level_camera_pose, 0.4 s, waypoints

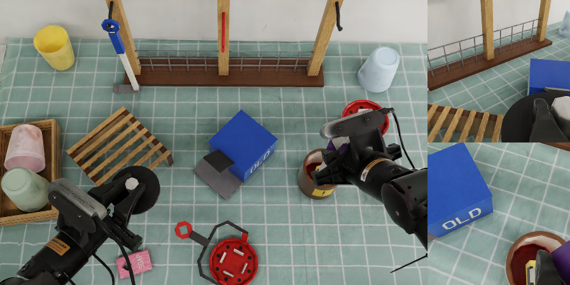R 198 699 298, -17 78 60, 95 -4 32, 30. L -141 662 226, 56 26 78, 81 0 -58, 21. Camera 862, -2 91 41, 100 2 0
R550675325483578560595496532030 L465665307556526578581500442021

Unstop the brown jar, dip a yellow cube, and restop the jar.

R563658334490574566598497517023 L465665307556526578581500442009
